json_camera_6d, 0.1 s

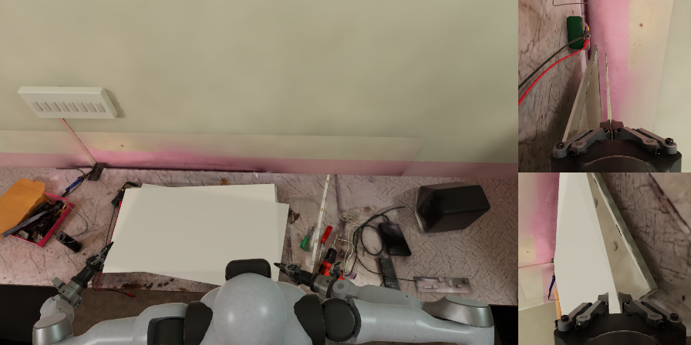R 68 366 1254, -75 -15 65, 33 76 55, 14. L -613 297 1332, 46 -72 52, -3 -60 -80, 2. Camera 1360, -3 -55 -83
{"right": {"position": [0.068, 0.366, 1.254], "rotation": [0.575, -0.628, 0.525, 0.329, 0.764, 0.554], "gripper": 0.014}, "left": {"position": [-0.613, 0.297, 1.332], "rotation": [-0.887, -0.355, 0.294, -0.027, -0.597, -0.802], "gripper": 0.002}}

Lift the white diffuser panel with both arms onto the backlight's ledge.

{"right": {"position": [0.066, 0.372, 1.257], "rotation": [0.575, -0.624, 0.529, 0.329, 0.768, 0.549], "gripper": 0.000}, "left": {"position": [-0.613, 0.293, 1.339], "rotation": [-0.885, -0.360, 0.295, -0.029, -0.591, -0.806], "gripper": 0.000}}
